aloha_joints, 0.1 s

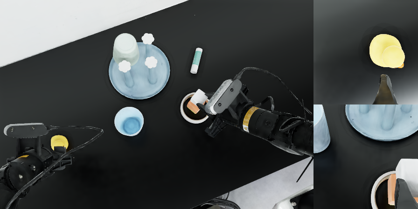R joints 14 95 -27 -28 -23 16, 336 -175 119, 64 33 -69, 46 -89 0, 26. L joints -7 108 -57 -12 26 22, 380 223 90, 30 -13 -95, -36 -93 2, 45. Camera 226 8 765, 23 -10 -97, -41 -91 0
[-0.124, 1.877, -1.003, -0.211, 0.453, 0.379, 0.45, 0.245, 1.661, -0.475, -0.488, -0.393, 0.276, 0.26]

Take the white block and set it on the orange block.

[-0.122, 1.887, -1.016, -0.196, 0.430, 0.373, 0.45, 0.243, 1.662, -0.475, -0.493, -0.397, 0.279, 0.21]
